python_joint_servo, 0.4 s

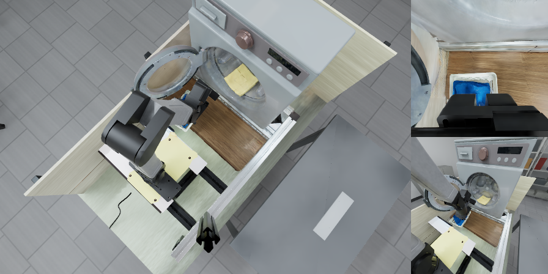R joints 10 98 32 -1 -11 9, 253 83 40, 35 25 -90, 9 -97 -23, 0. Camera 87 -161 928, 16 14 -98, 67 -74 0
arm.servo_j([0.171, 1.704, 0.552, -0.015, -0.189, 0.161])
arm.gripper.move(0.000)

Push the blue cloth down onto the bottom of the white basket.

arm.servo_j([0.163, 1.711, 0.542, -0.020, -0.195, 0.149])
